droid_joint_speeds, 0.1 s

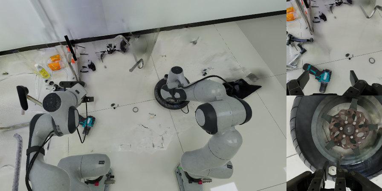R joints -10 15 21 -131 -11 144 27, 530 -199 96, 2 -3 -100, -12 -99 2, 19. L joints 4 -65 5 -162 1 126 7, 353 356 392, 50 -1 -87, 0 -100 1, 87. Camera -99 34 1256, 48 -3 -88, -1 -100 2

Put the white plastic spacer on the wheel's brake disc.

[-0.11, 0.12, -0.06, 0.16, 0.01, -0.03, -0.23, 1.00, 0.00, 0.00, 0.00, 0.00, 0.00, 0.00, 0.00, 0.00]
